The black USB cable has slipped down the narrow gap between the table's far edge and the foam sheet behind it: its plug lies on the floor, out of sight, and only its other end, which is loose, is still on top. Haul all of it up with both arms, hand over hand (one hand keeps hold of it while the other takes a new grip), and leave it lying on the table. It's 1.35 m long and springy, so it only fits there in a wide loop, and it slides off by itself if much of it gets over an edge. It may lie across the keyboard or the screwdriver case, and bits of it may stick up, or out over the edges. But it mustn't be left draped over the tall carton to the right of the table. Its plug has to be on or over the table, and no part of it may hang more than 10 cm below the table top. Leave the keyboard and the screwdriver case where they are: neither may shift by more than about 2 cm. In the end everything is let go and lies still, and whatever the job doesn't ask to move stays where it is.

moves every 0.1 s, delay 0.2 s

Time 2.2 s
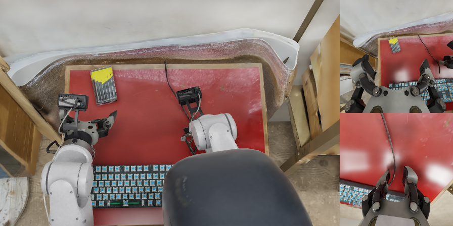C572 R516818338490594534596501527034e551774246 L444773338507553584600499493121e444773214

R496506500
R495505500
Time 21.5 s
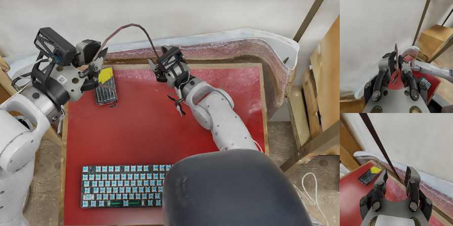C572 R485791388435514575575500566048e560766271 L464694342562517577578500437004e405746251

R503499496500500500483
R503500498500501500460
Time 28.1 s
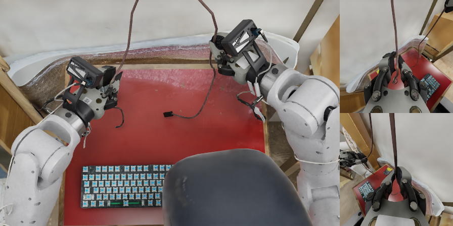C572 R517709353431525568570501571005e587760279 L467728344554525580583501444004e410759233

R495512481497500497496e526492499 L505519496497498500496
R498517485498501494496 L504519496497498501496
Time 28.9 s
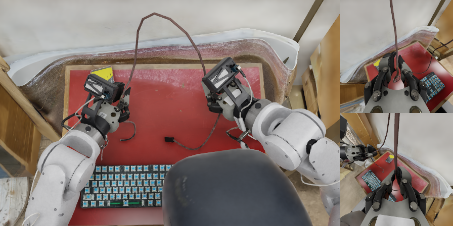C572 R514726337438544565572500569005e601757276 L470749342544534583588500453004e414762224

R511536514494502495496e523489495 L495532496493495502496e509505490
R515537517494503494496 L493532496493495502496
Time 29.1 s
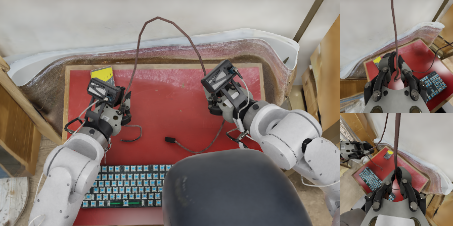C572 R516733338441549564573500568005e605757274 L470754341540537584590500456004e415763222

R509523510496502496496 L496520497496497501496
R508523509496502497496 L494519498495496501496
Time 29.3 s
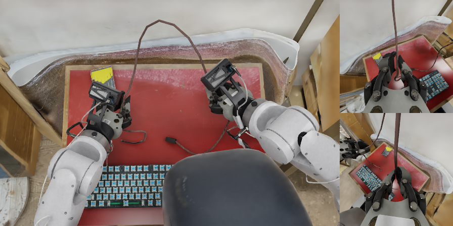C572 R518740341444554562574500567005e608755273 L468760341537542583592499460004e417764221

R510529512495502496496e512491500 L489523498493495502496
R512536515494503495496e513489500 L488529497492495502496
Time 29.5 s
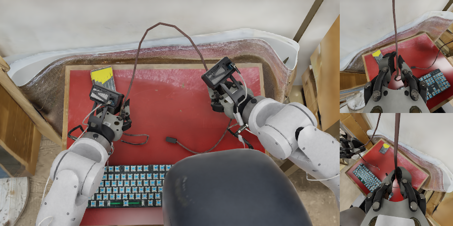C572 R519745343446557562575500566005e610754273 L467764340534544583593499462004e417764220

R510522511496502496496 L492519498495496502496
R508521510496502496496 L492518498495496502496
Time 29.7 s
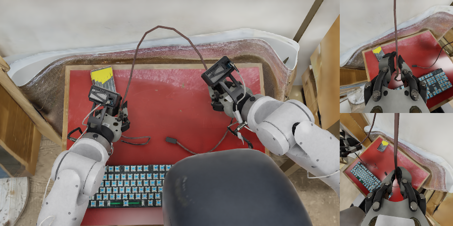C572 R521751345448561560576501565005e612753273 L465769340531549582594499465004e417765219

R510528513495502496496 L488522498493495502496
R511535514494502495496 L485527497492494502496
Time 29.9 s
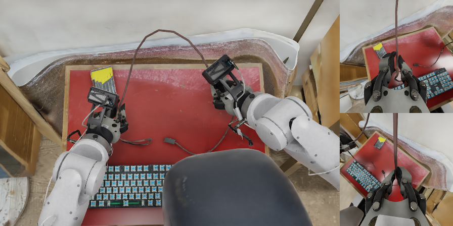C572 R523755347450564559577500564005e613752273 L463773340528552581595499468004e418765219

R507522508496502497496e504495502 L491516498495497501496
R505523506496501497496e503495502 L492517498495497501496
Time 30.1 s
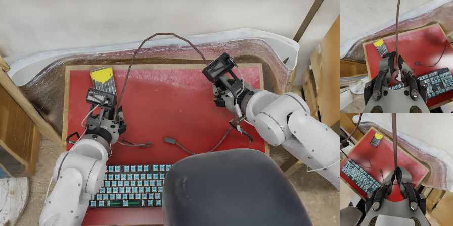C572 R525761350453567558578500563005e613752273 L461777339524556579596499472004e418765219

R508529509496501496496 L488522498493495502496
R509537510494502495496 L485527498491495502496
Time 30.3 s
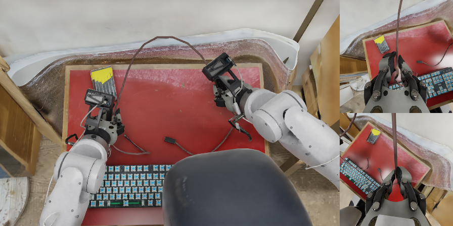C572 R526765351455570556578500562005e613751273 L459781339522559578597499474004e418765219

R505524506496501497496 L492515500495497501496
R503524504495501497496 L492516500495497501496
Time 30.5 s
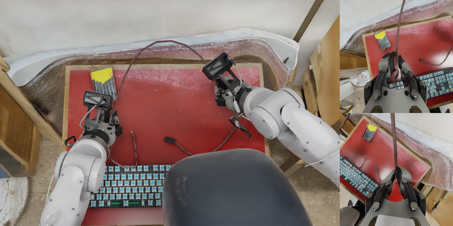C572 R528772353458573554579500562005e613751273 L456786338518564575597499478004e418765219

R504531504494501496496 L490522499493496502496
R505539504493501495496 L486528498491495503496
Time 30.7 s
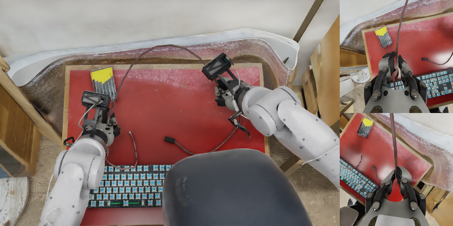C572 R528776354460575552579500561005e612752274 L454789338516567573598499480004e418765220

R503524502496501497496 L492516499495498501496
R502524501496501497496e498498504 L493516499495498501496
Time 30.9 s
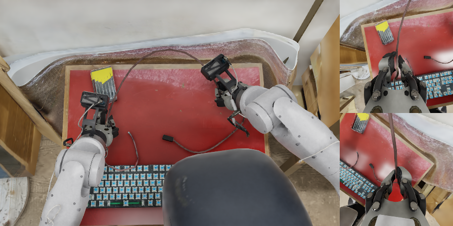C572 R529783354463579549580500561005e611752274 L452794338512571569599499483004e419765221

R502532500494500496496e495499505 L490522499492497501496
R504539500493500495496 L489528498491497502496
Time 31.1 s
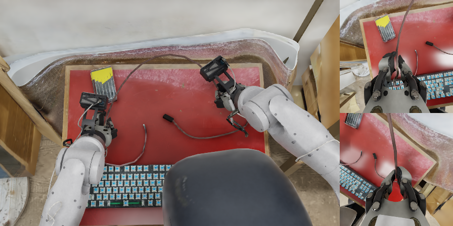C572 R530788355465581547580500560005e610753274 L450798338511574567599500484004e419765222

R502524500496501497496 L494516500495498501496
R501524500496501497496 L495516499494499501496
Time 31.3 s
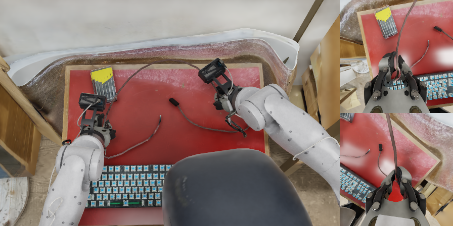C572 R530794355467584544580500560005e609753275 L448803337509578562599500486004e419765223

R502532500494500496496 L493521500493499501496
R502539499493500495496 L492525499492498501496e506502510
